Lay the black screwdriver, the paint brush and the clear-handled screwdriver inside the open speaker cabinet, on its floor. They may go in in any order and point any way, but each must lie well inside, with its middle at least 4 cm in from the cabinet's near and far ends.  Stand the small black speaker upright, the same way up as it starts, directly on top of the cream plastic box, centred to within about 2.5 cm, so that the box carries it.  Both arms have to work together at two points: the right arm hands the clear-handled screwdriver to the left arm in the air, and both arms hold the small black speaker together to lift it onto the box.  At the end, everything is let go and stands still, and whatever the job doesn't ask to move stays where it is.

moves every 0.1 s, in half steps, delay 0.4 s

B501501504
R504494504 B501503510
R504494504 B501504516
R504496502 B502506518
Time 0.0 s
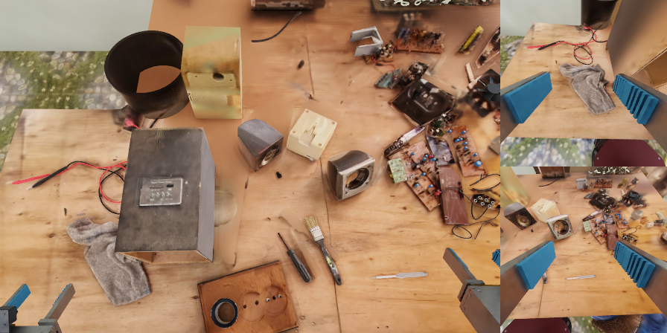C566 R594636269500567574600502498074e600597149 L407650254501567574600497501075e403600133 E500556

R504498502 B502506520
R502498502 B503506520
B503506520
B503506520
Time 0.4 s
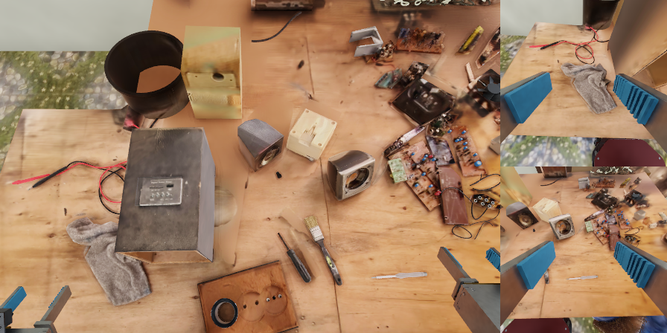C566 R592636270499567574600502499074e599597150 L405650254500567574600497502075e402600132 E500556

B502506520
B502506520
B502506520
B502506520
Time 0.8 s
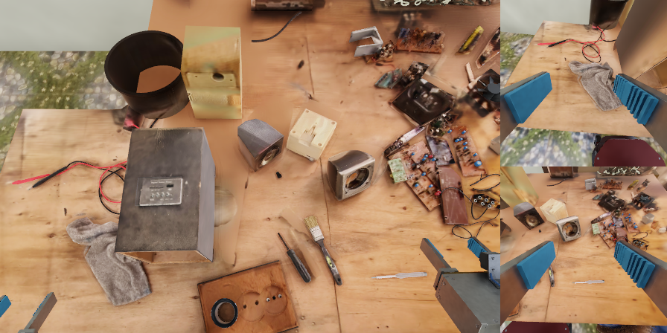C566 R586636274496567574600502503074e597597154 L399650250497567574600497506075e401600129 E500556

B503506519
B503506519
B503506520
B502506520
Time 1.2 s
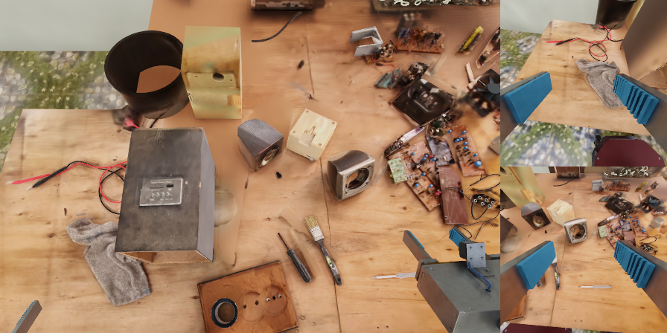C566 R578636278493567574600502508074e595597159 L392650246494567574599497511075e400600125 E500556

B502506520
B502504514
B502502508
hold
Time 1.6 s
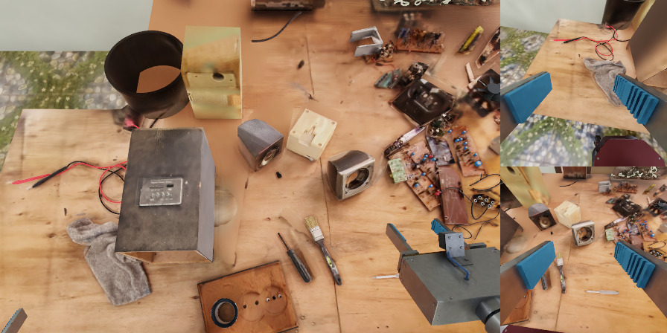C566 R570636282490567574599502512074e592597163 L387650242491567574599497515075e399600121 E500556

hold
hold
hold
R507508497493506505460 L510502502502504502476
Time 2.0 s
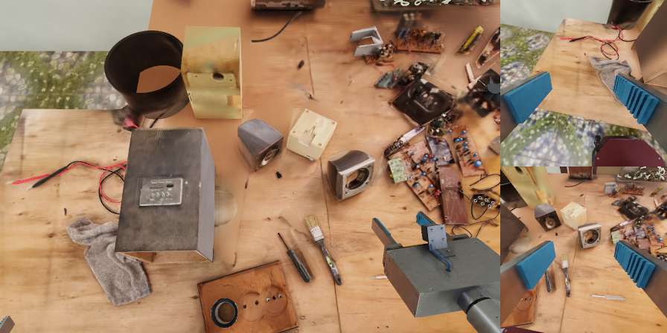C566 R565636284488567573599502515074e590597166 L383650239489567573598497518075e398600119 E500556

R515516495488512510460 L520504503504508503476
R515518495485516514480 L524506504504508503491
R516518493485516514493e529490519 L524506504503508505500
R516518493488514512500e537488519 L524506504505508505500
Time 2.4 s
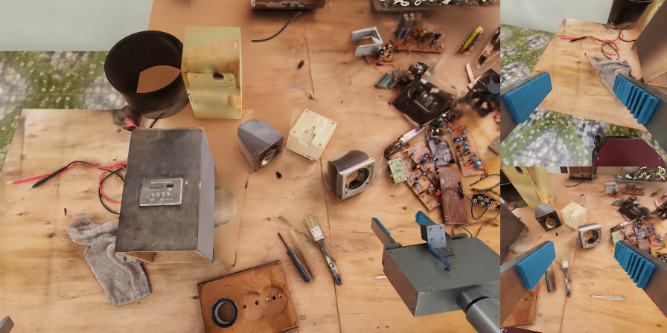C566 R565637284488567573599502514063e591597167 L383650239489567574598498517067e398600119 E500556

R521520494486514510500 L524506504505508505500
R516518493486514512500 L524506504503508505500
R515518495485516514500 L524506504504510503500
R516520493485516514500 L524506504504510503500
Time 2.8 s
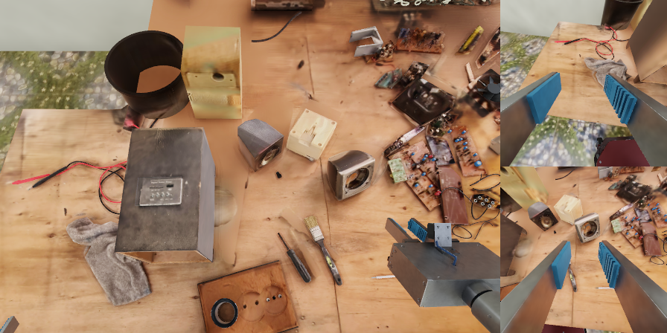C566 R569640283489573567599513502034e592596170 L387651240491564576599500512052e399600118 E500556

R516518493485514514500 L522506504503508505500
R516518493485514514500 L523506506505508505500
R515516495488516512500 L524506504506508503500
R515518495488516512500 L524506504504508503500
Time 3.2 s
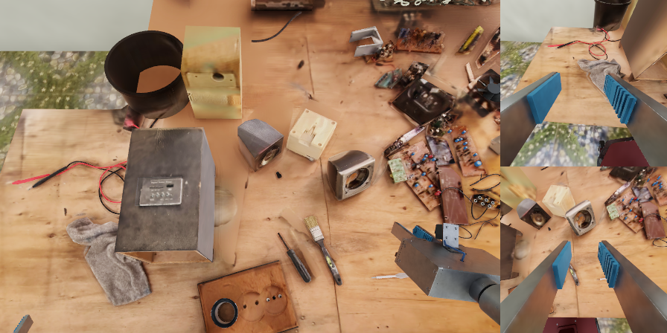C566 R572645281490579560597521489033e594595173 L393652241495561579600502505051e400600117 E500556

R516518493485514514500 L524504504503508505500
R516518493485514514500 L524504504505510505500
R515518495486516512500 L524506504505510505500
R515518495486516512500 L524506504503508505500
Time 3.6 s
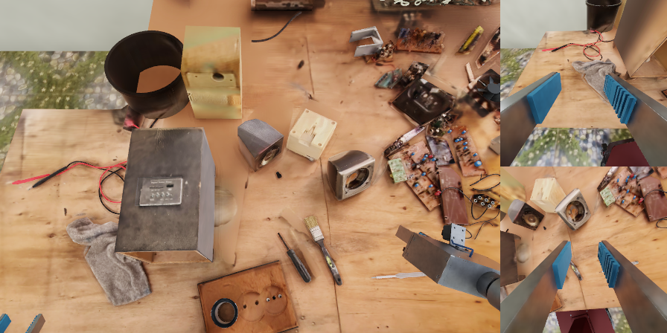C566 R576649280488584553593528476033e593594176 L397654242498559581600505499051e401600116 E500556

R516516493486514512500 L522506504504508503500
R516518493485514514500 L524506504504508503500
R515518495487516514500 L524506504505508505500
R515516495487516514500 L523504506505508505500
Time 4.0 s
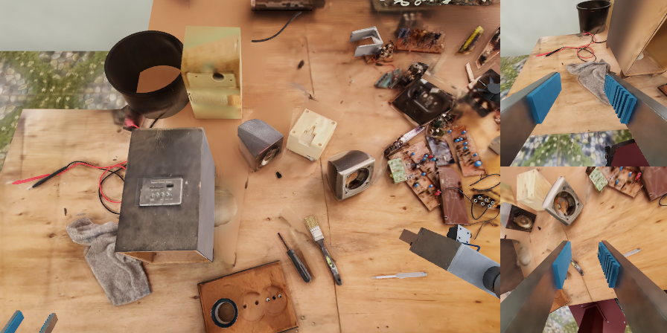C566 R579653278486588545586533462033e593592180 L402655243501556583599509493051e402600116 E500556

R516518493485514514500 L523504506504508503500
R517518493486514512500 L524506504504508503500
R515516495486516512500 L524506504505510505500
R515516495485516514500 L524504504505510505500
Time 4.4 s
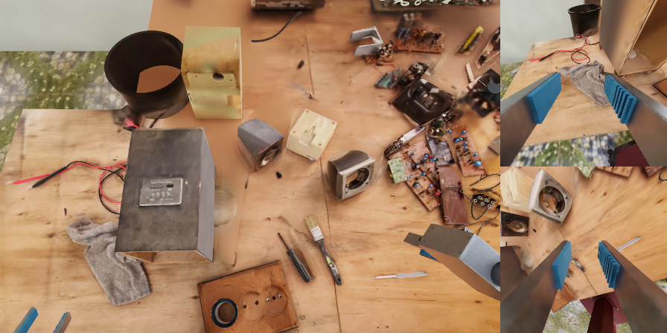C566 R582657276481591537578537449033e594590184 L408656244505554584598512487051e404600116 E500556

R515516495485516514500 L524504504503508505500
R516518493486514512500 L524506504504508503500
R515516495488514512500 L523506506504508503500
R515516495487516514500 L523506506505508505500
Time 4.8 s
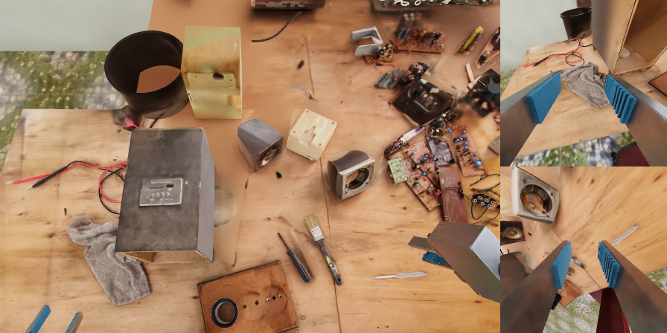C566 R586661274477593529568537437033e596588189 L412657245509551585597515481051e405600117 E500556

R515516495485516514500 L524504504505508505500
R517516497486516512500 L524504504504508503500
R517516497488516512500 L523506506504508503500
R515516495488514512500 L521504506505508505500
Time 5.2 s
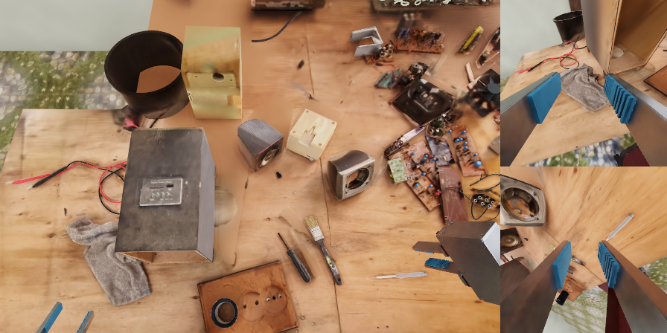C566 R589665272471593522557535426033e598583194 L418659246513549586595518475051e406600118 E500556

R515514497485514514500 L524504504505510505500
R516512499487516514500 L524506504504508503500
R516516501488516512500e529510521 L524510504503508505500
R517520495486516512500 L524512502503510505500
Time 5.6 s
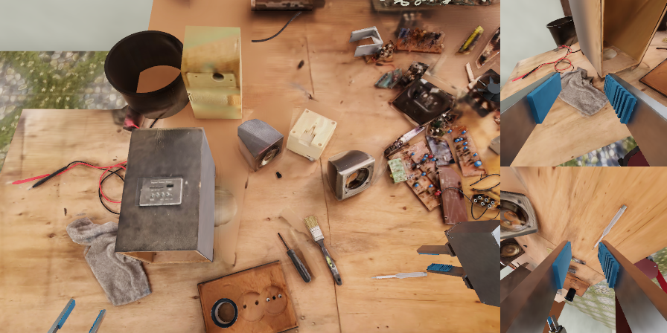C566 R593670270464592515544531416033e601576202 L423660247517547587593522470051e407601120 E500556

R515520497485514514500 L522512504504508503500
R510514500492506509500 L512510502
R510514500490506508500 L512508502502504502500
R513518498488510510500 L518510501503508505500
